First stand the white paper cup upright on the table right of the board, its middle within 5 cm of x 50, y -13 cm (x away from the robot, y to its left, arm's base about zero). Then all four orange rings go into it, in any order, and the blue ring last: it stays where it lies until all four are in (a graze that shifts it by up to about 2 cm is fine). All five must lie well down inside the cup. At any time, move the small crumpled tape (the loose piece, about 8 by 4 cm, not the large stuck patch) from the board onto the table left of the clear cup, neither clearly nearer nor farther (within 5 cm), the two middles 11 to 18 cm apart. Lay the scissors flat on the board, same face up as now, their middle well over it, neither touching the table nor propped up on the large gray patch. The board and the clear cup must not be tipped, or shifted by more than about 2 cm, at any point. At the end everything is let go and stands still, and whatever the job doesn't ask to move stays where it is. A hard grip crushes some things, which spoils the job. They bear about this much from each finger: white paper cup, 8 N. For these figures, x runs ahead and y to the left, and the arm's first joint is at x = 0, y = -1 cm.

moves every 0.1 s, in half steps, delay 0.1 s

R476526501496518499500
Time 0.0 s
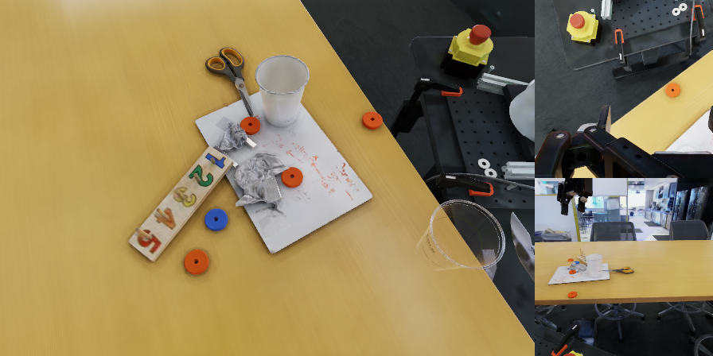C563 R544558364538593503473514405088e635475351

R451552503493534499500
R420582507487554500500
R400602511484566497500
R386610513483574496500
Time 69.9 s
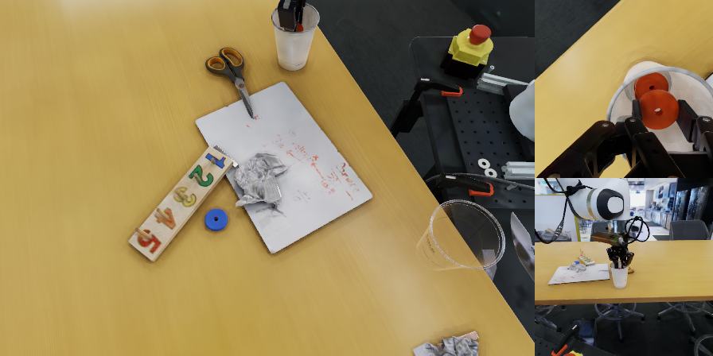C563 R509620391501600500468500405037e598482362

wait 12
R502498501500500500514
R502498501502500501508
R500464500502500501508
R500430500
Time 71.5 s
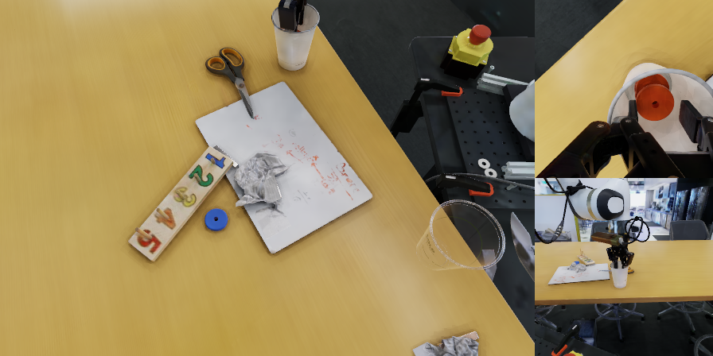C563 R509620391501600500468500405045e600482362

R496386486502498501500
R493356471
R478394425502496501500
R466444384
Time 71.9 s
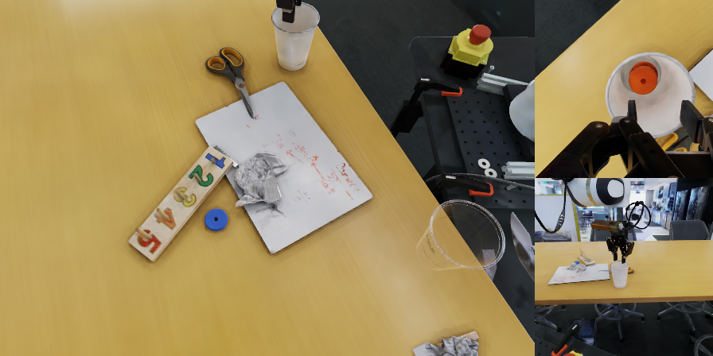C563 R507604388501600499470500405045e604480359

R455498352502498501518
R447532340501500498518
R441544345501500498515
R430548352503502500506
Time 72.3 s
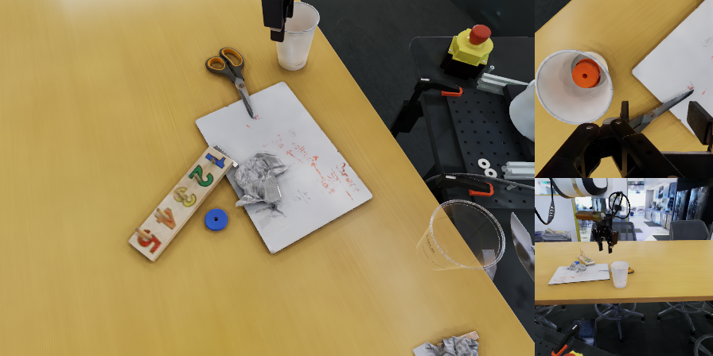C563 R502602367501600499473499404060e605479355

R425548358503502503500
R421548360
R419548359505500504500
R418548358505500504500
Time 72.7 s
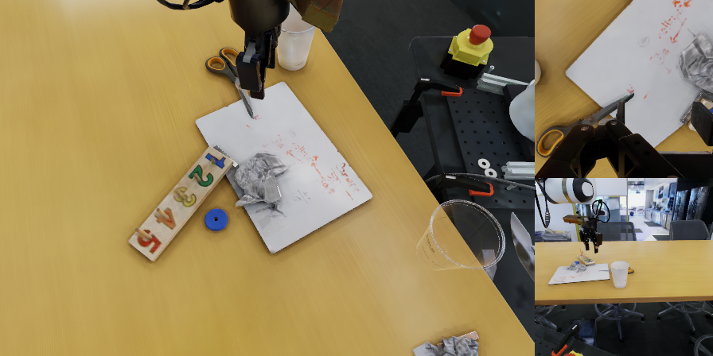C563 R494608343502600498474498403063e596483352

R415548355505500504500
R416548353505500504500
R416550353506500502500
R419550353
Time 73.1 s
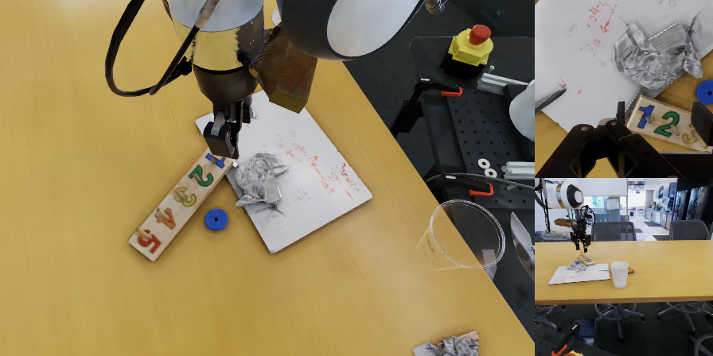C563 R484613320501600497476498403063e585489347

R432570385
R443590412506502502500
R461602456506502502500
R471604484506502502500
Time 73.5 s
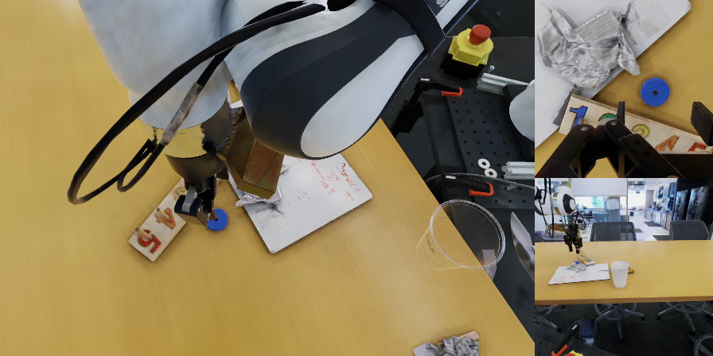C563 R477624300502600498477498403063e574500341

R478588498505502504500
R486572501505502507500
R490552500505502507500
R491538498506502508500
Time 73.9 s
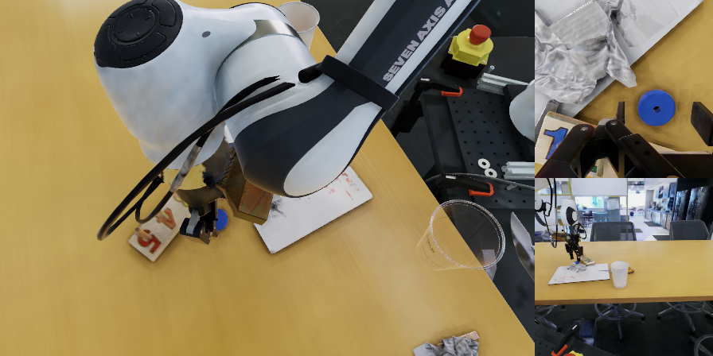C563 R476634300504600497477498403063e568506339

R491524498506502508500
R491514498506502508500
R490510500506502508500
R490508500506502508500
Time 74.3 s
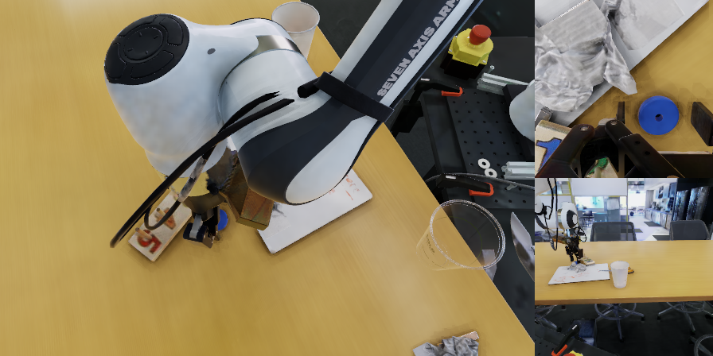C563 R476637300503600497477498403063e567507339

R490508502505502507500
R492508501505502507500
R494508501506502505500
R497508500
R498504499
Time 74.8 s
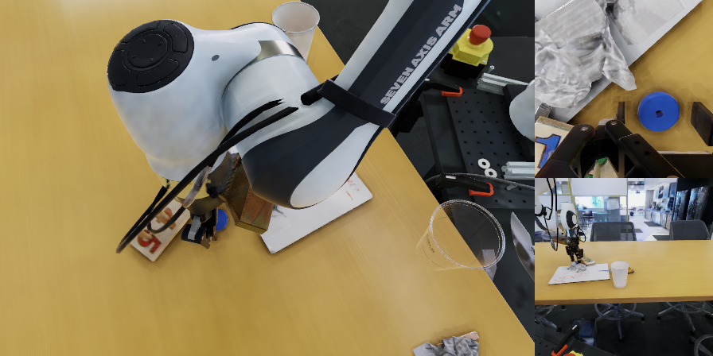C563 R475638300501600500476500403063e567508338

hold
hold
hold
hold
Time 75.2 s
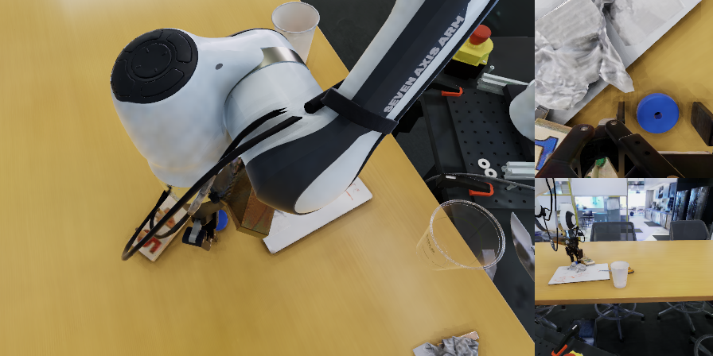C563 R475639300500600501476501403063e567508337

hold
hold
R500498500498500499460
R500498500498500499460
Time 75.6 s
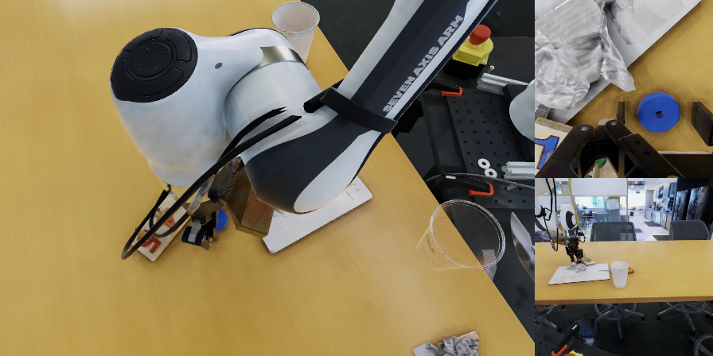C563 R475638300500600501476501403060e567508337

R503498500498500499460
R503498500498498499460
R503498500498498499460
R503498500498498499464
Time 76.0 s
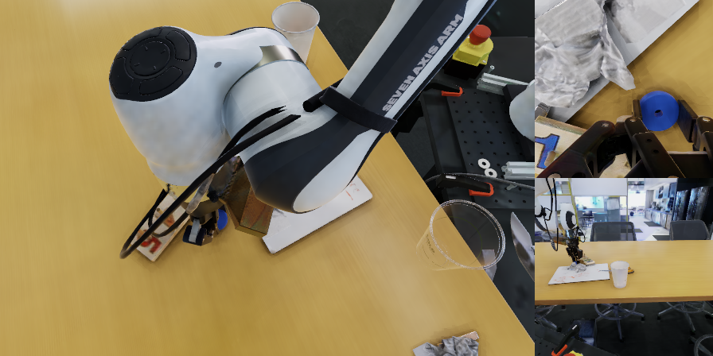C563 R475638300500600501476501403037e567508337

R504464501498498499464
R505428504498498499464
R520392539
R537366574500500497490
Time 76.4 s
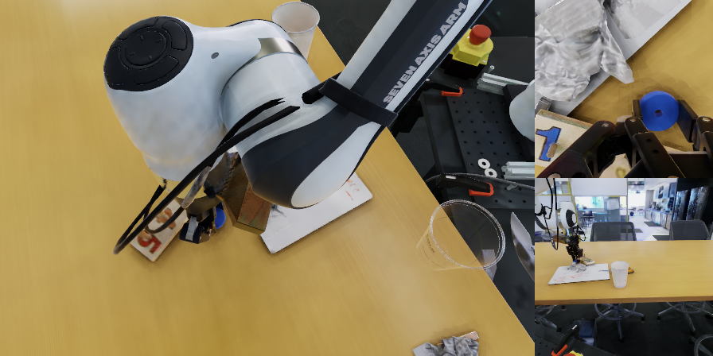C563 R474635300499600500476500403037e569506339

R559374618500502497490
R580392646
R594412660498504496490
R601424660498504496490
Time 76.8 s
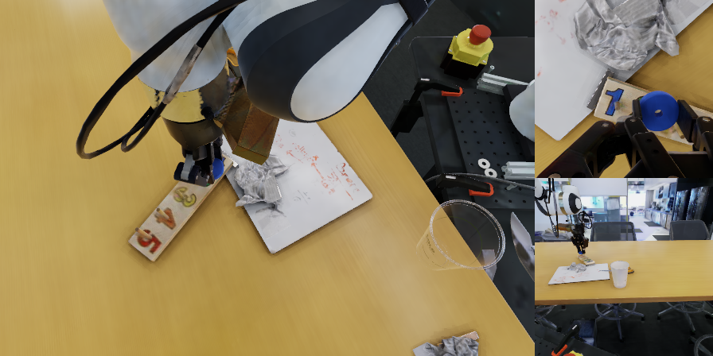C563 R477616320499600500475500403037e580494346

R601428658498504496490
R599428654
R596426651498504499490
R593426648
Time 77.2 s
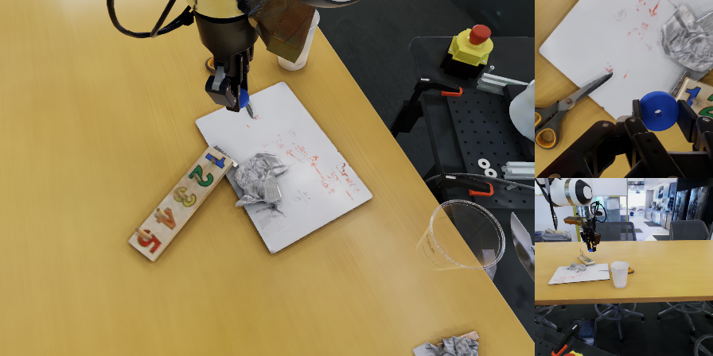C563 R486608343500600501473501404037e591485352

R593434648497504497490
R592444650497504497490
R589472650496504499490
R586496651496504499490
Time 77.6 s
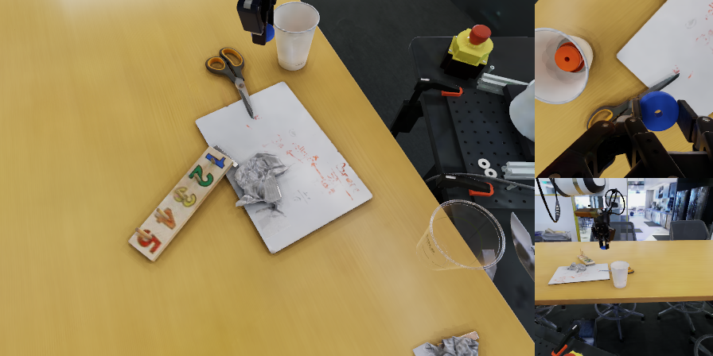C563 R496599368500600502470502405037e602480356

R575526626496504499490
R561544602
R537564556
R518578522496500505490
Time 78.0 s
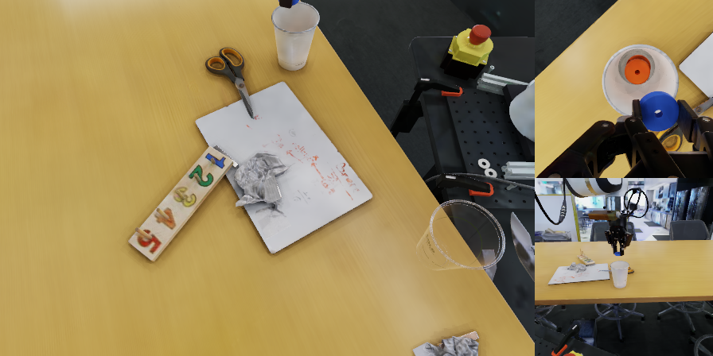C563 R507602390502600502468502405037e606479359

R506582499
R501580493
R498572493
R498566493
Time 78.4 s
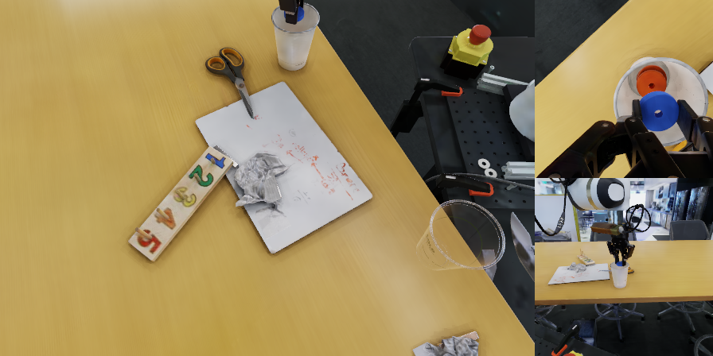C563 R509613392502600501468502405037e602481361

R499544494
R502526494
R502510494
R499502494
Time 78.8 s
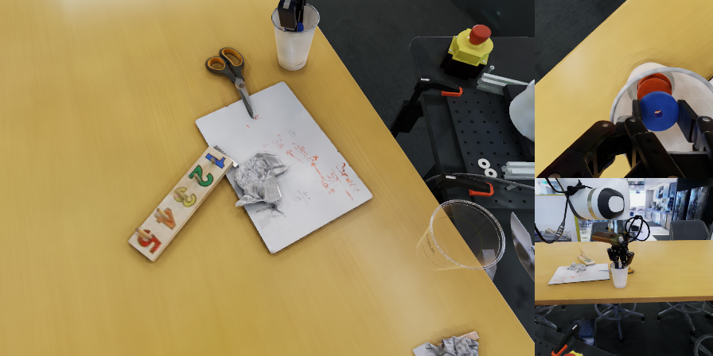C563 R510620392502600501468502405037e598482362

R499500494
R499500494
R499500494
R501500496
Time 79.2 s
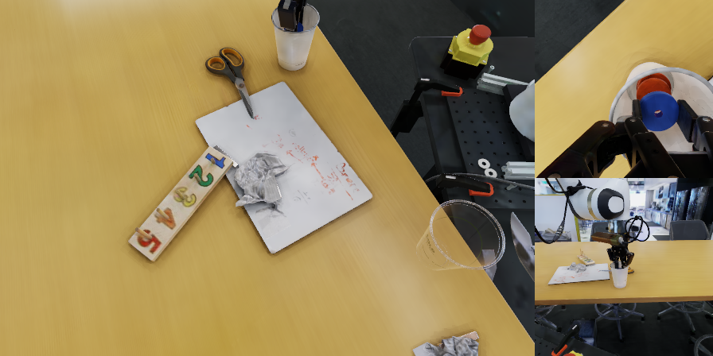C563 R509620391501600500468501405037e598482362

R503498497
R504498498
R503496500
R503496500
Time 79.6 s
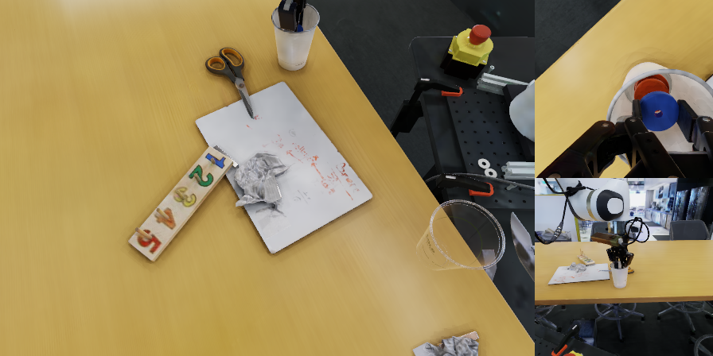C563 R509620391500600500468500405037e598482362

R502494501
R502496501
hold
hold
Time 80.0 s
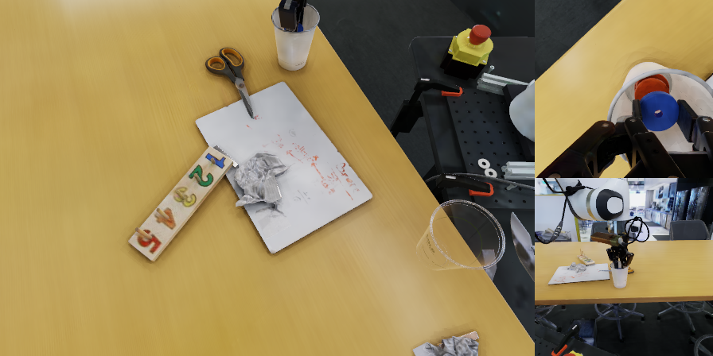C563 R509620391500600500468500405037e599482362

hold
hold
hold
R498500499498500499514
R498500499498500499508
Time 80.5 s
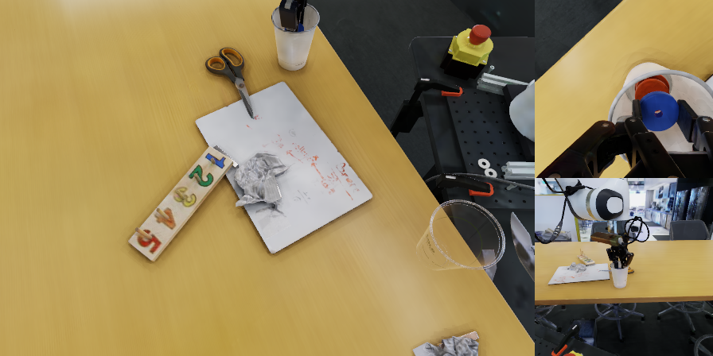C563 R510620391500600500468500405037e599482362

R500466500498516499508
R500432500500532500500
R493392496501550498500
R485364490500564497500
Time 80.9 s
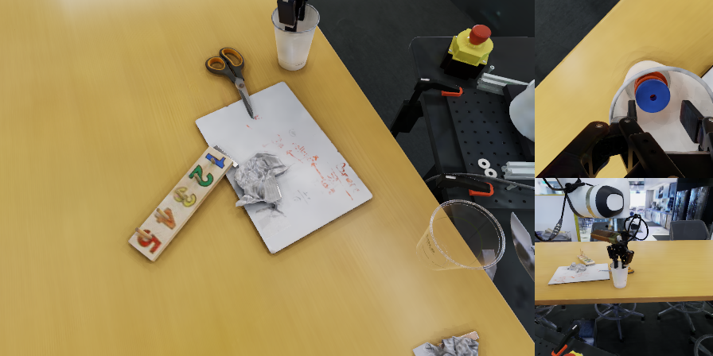C563 R509614391499600499458499409045e602481361

R449402471500570497500
R415454456500574497500
R394522447501574496514
R381570444501576493514
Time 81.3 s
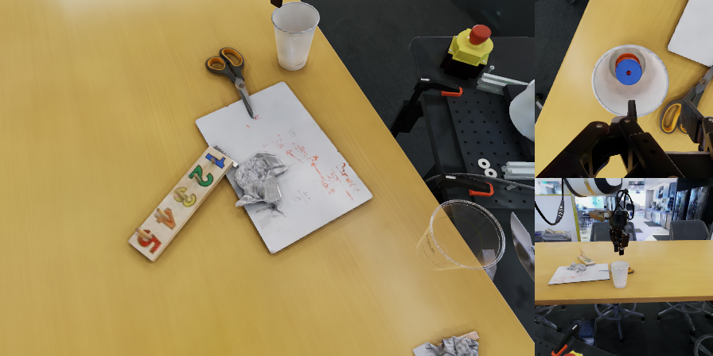C563 R502600387497600499432498426047e605479359

R378606450499576492511
R376622458499576492500
R393632472501562496500
R411636482500546497500
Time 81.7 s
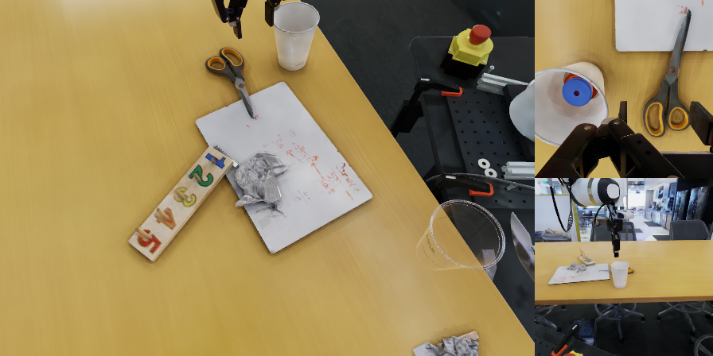C563 R487613377500600499409499458059e589487359

R440628495501528498500
R461616504501518498500
R476594507501512498500
R486574504500508500500
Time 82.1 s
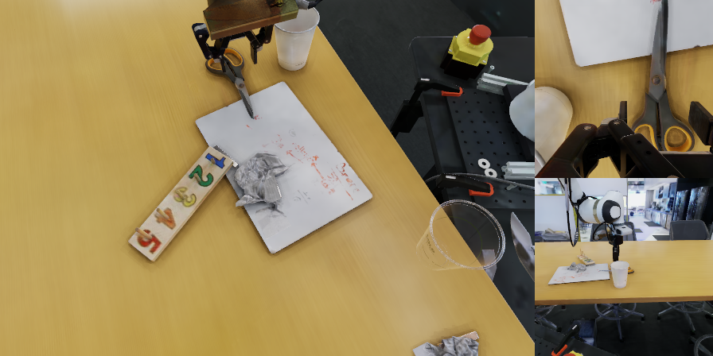C563 R482630376501600499405500467059e578495359

R489556501502506501500
R490544500502506501500
R490532500
R490524500
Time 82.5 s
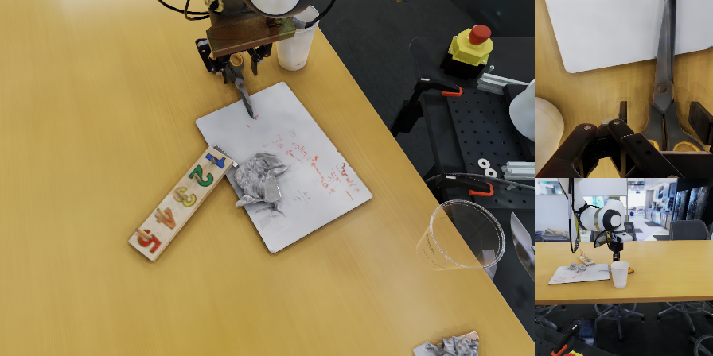C563 R482636376500600499405500468059e574498360

R490518500
R490516500
R492516501
R492516501
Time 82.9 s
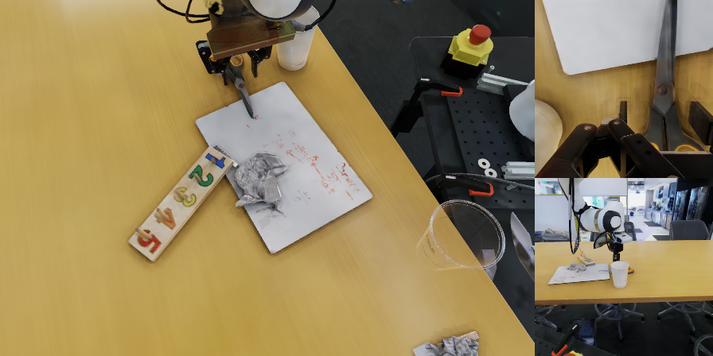C563 R482636376500600499405500468059e574499360

R492514501
R492512501
R493506502
R495502503
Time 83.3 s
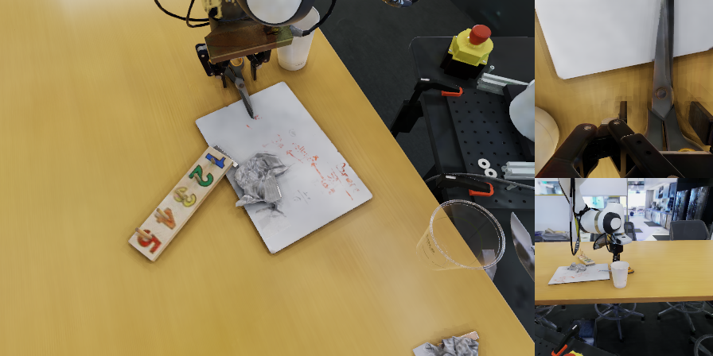C563 R481638375500600499405500470059e573500359

hold
hold
hold
R503498500
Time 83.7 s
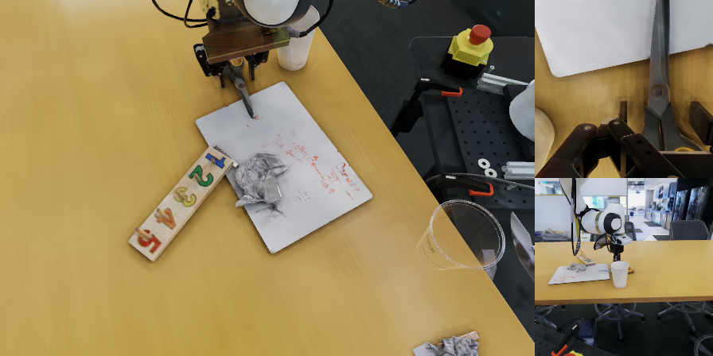C563 R480638376500600500405500470059e572500360

R503498500
R503498500
R503498500
R503498500
R503498500
R504498501
R504498501
R503498500
R503498500
R504498498
R504498498
R504498498498500499460
R504498498498500499460
R504498498498500499460
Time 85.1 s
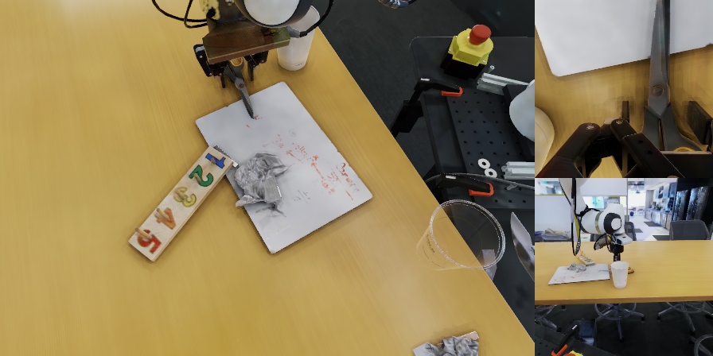C563 R480638376500600500405500470051e572500360

R503496500500500500460
R503496500500500500463
R503496500500500500471
R503468500500500500471
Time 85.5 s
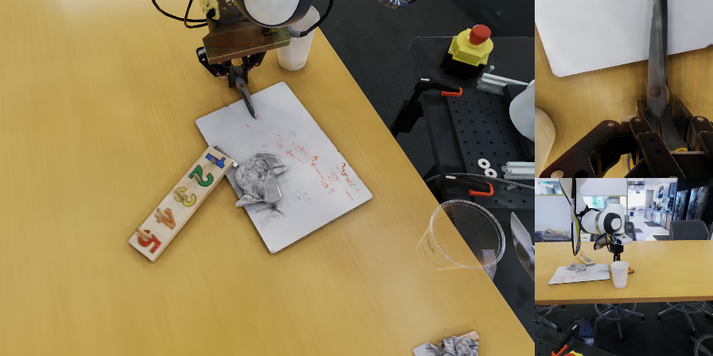C563 R481638376500600500405500470030e573500359

R504438498500500500471
R525422466500496500490
R548416436500490500490
R575440402500484500490
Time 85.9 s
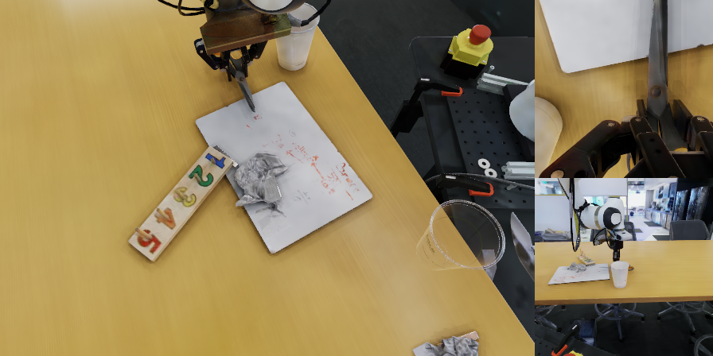C563 R482630373501600500405501468030e577496358

R596466380500480500490
R606486370502478501490
R607496373502476504490
R595510387501478506490
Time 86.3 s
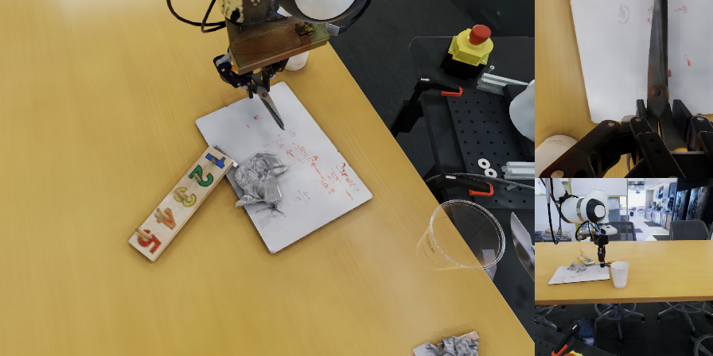C563 R496627354503600500409503458030e586488353

R585520399499482507490
R553534438499488507490
R526544472499494507490
R504542495499498507490
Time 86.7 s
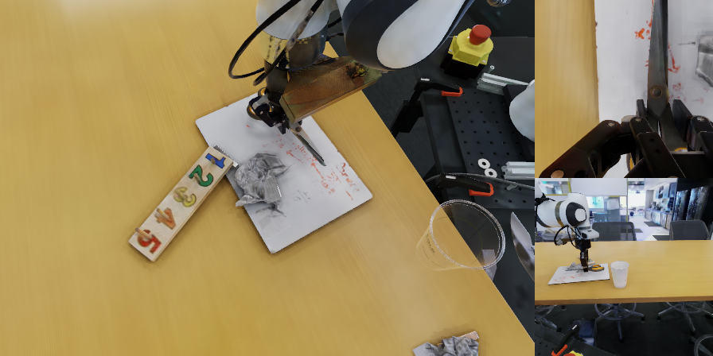C563 R508631340503600499413503450030e591486349

R489540504501500506490
R483530504501502506490
R481522505501502506490
R479516504501502506490
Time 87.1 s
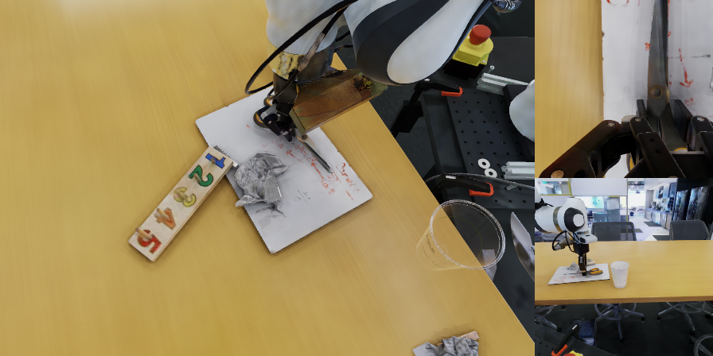C563 R509634340503600499413503450030e589486349

R479512504499500507490
R479510504499500507490
R479510504501500506490
R486510504
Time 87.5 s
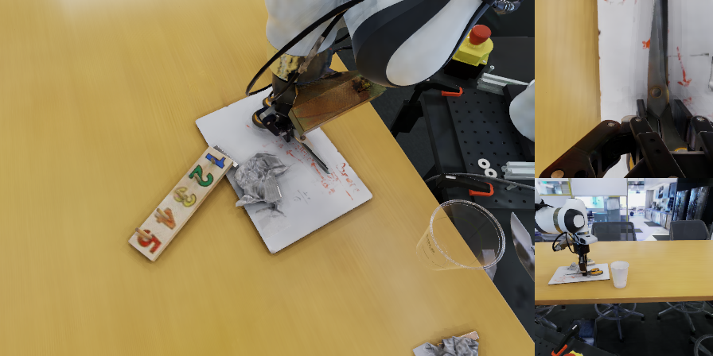C563 R508635341502600499413501450030e589487349

R489508504
R490504500
R493500499
R496498499
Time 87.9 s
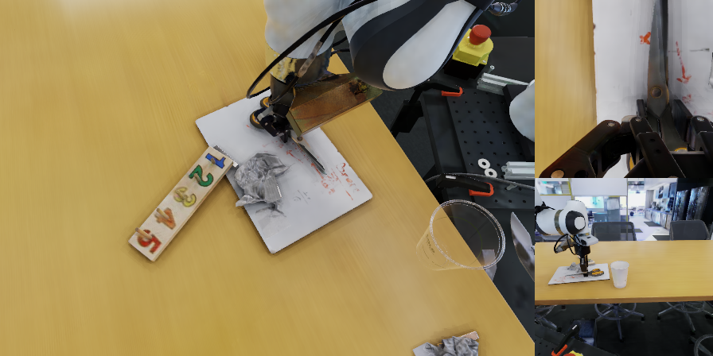C563 R507636341501600500413500450030e588487349

hold
hold
hold
hold
R503498500500500500516
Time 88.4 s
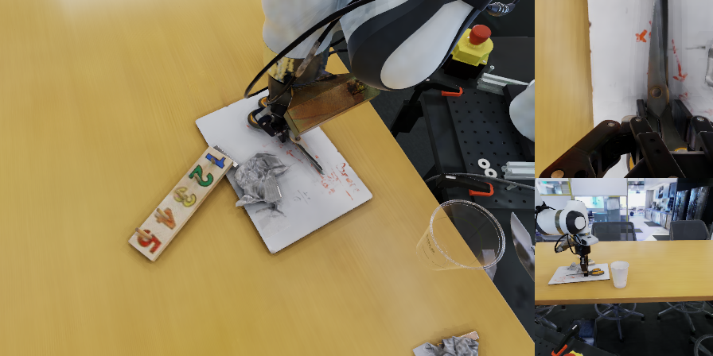C563 R506636341500600500413500450030e587488349

R503498500500500500516
R503498500500500500516
R503498500500500500509
R503470500
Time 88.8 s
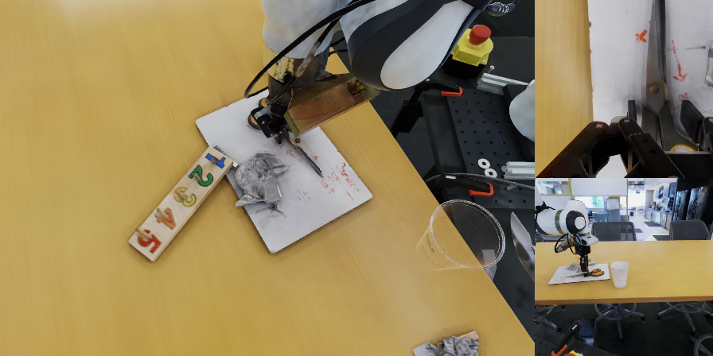C563 R506636341500600500413500450046e588487349

R503442500
R503398500500500500540
R508362499498500499540
R511340499498500499539
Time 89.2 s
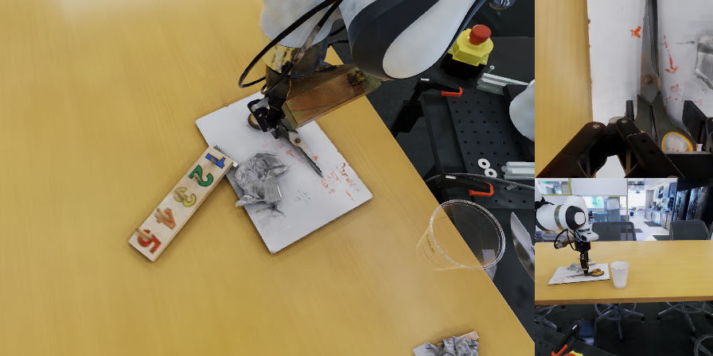C563 R505629341500600500413500450053e592485349

R515330497498500499531
R518378494497500497522
R520428491497500497514
R519474490495500496505
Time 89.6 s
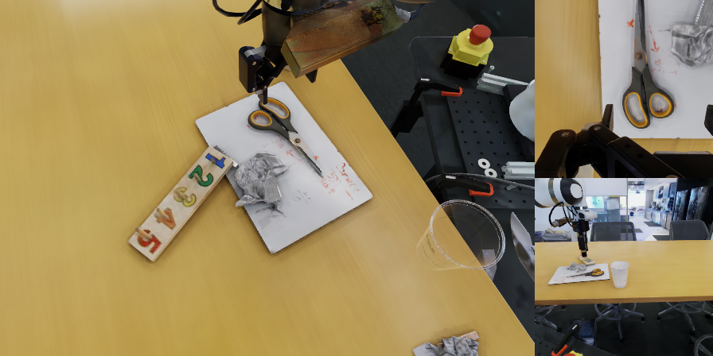C563 R504607343498600502413499451086e605479350

R517500488495500496500
R516508487495500496500
R516508487495500496500
R512504489
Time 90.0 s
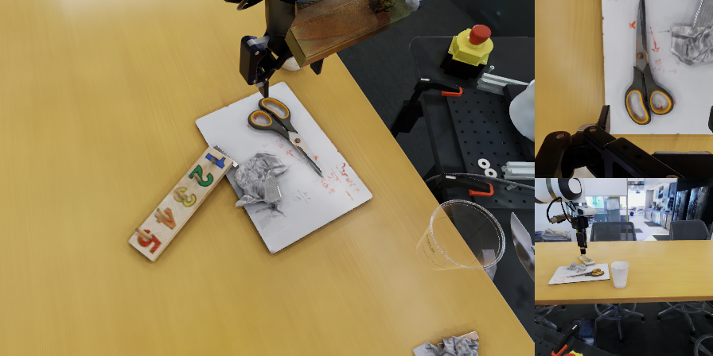C563 R505605342499600501413500451088e607478350

R508500494
hold
hold
hold
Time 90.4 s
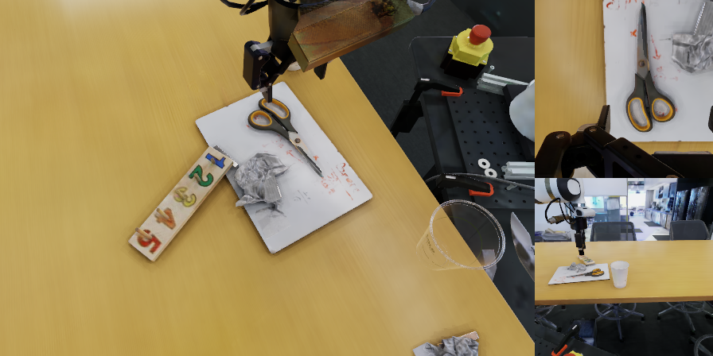C563 R506606341500600500413500451088e607478350

R500498503
R500498503
R500498503
hold
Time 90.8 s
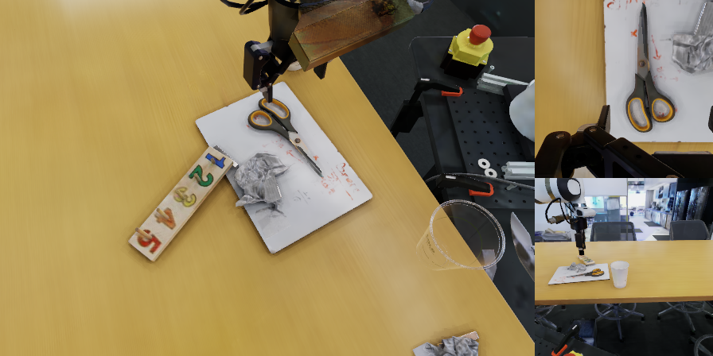C563 R506606341500600500413500451088e607478350

hold
hold
hold
hold
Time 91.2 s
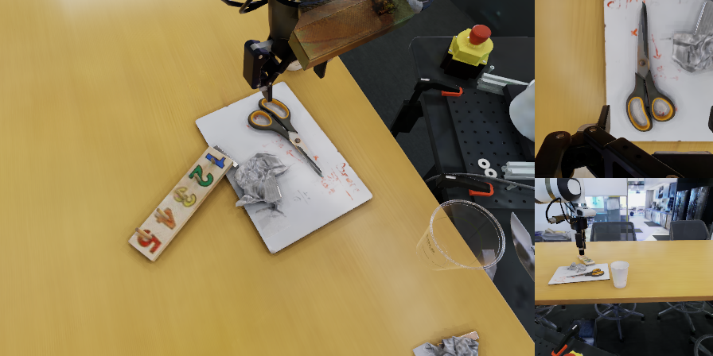C563 R506606341500600500413500451088e607478350

hold
hold
hold
hold
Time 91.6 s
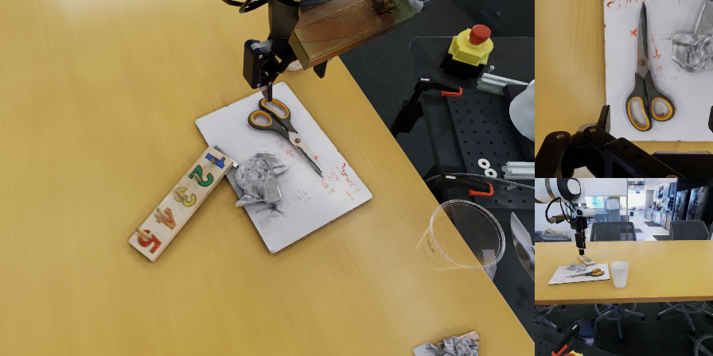C563 R506606341500600500413500451088e608478350

hold
hold
hold
hold
